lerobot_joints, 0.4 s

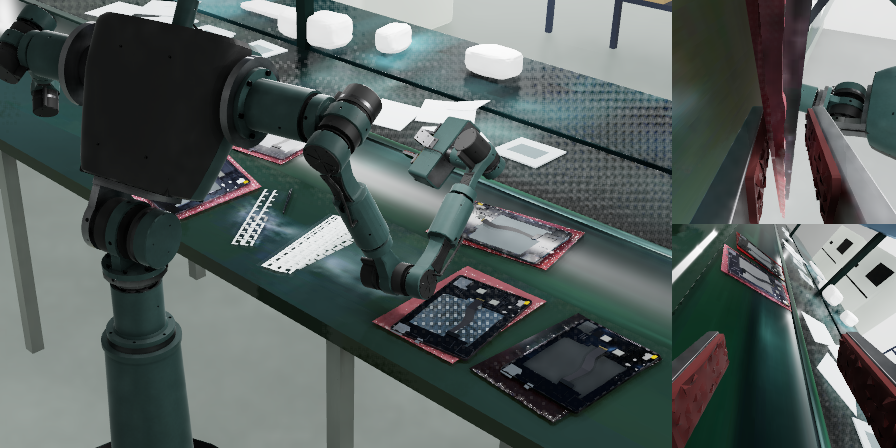R joints 143 -78 92 99 74 -73 90, 646 -293 174, 49 85 -20, 72 -26 65, 50. L joints -153 -59 148 -59 65 -99 -159, 502 271 70, -65 -69 -32, -10 -35 93, 15. Base. Head 0 62. Camera -1297 -1279 1126, 75 46 -47, 52 -85 0
{"right_j1.pos": 143.2, "right_j2.pos": -78.4, "right_j3.pos": 92.0, "right_j4.pos": 99.3, "right_j5.pos": 74.1, "right_j6.pos": -73.0, "right_j7.pos": 90.2, "right_grip.pos": 59, "left_j1.pos": -152.7, "left_j2.pos": -58.6, "left_j3.pos": 147.9, "left_j4.pos": -59.1, "left_j5.pos": 65.0, "left_j6.pos": -99.2, "left_j7.pos": -159.2, "left_grip.pos": 17, "forward.pos": 0.0, "left.pos": 0.0, "turn_left.pos": 0.0, "pan.pos": 0.0, "tilt.pos": 62.0}

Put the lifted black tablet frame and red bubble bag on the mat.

{"right_j1.pos": 143.1, "right_j2.pos": -78.1, "right_j3.pos": 91.7, "right_j4.pos": 99.2, "right_j5.pos": 74.4, "right_j6.pos": -72.3, "right_j7.pos": 43.5, "right_grip.pos": 59, "left_j1.pos": -153.7, "left_j2.pos": -56.7, "left_j3.pos": 148.3, "left_j4.pos": -65.4, "left_j5.pos": 68.5, "left_j6.pos": -95.8, "left_j7.pos": -160.2, "left_grip.pos": 70, "forward.pos": 0.0, "left.pos": 0.0, "turn_left.pos": 0.0, "pan.pos": 0.0, "tilt.pos": 62.1}
